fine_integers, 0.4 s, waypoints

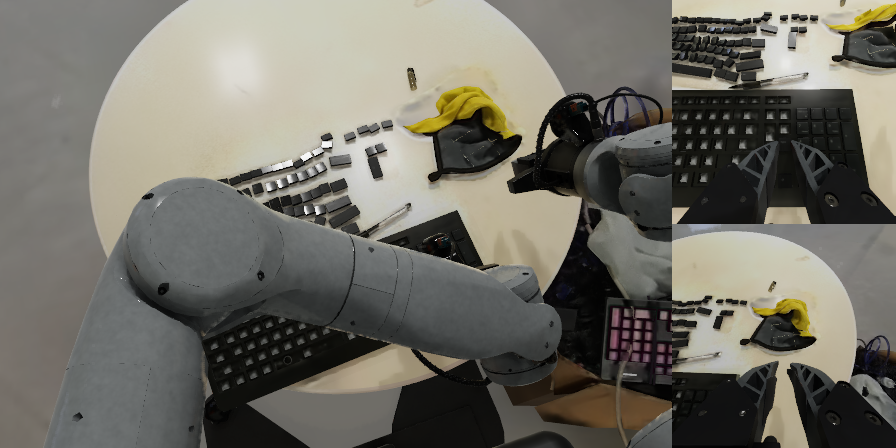R 378 -337 112, 57 5 -82, 9 -100 0, 17. L 284 -160 32, 48 4 -88, 9 -100 0, 13. Camera 105 24 798, 36 -11 -93, -30 -96 0
37812,-33742,11221,-29695,-1342,-9431,1670,28423,-16011,3177,-30233,-1328,-7695,1305

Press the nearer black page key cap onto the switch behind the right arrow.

37803,-33752,11212,-29698,-1332,-9458,1588,28423,-16011,3176,-30197,-1322,-7704,2680
